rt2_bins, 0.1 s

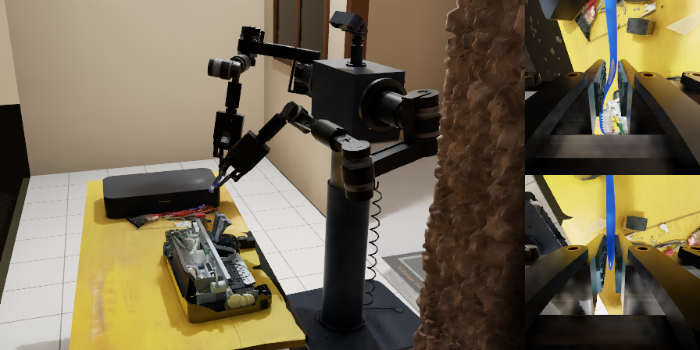R 438 -113 209, 18 5 -98, 87 -47 14, 7. L 475 -42 198, 61 -31 -73, -65 33 -68, 11. Camera 950 1675 873, -32 -88 -34, -94 35 0

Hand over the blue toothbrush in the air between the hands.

0 128 128 128 128 128 128 252 128 128 128 128 128 128 250
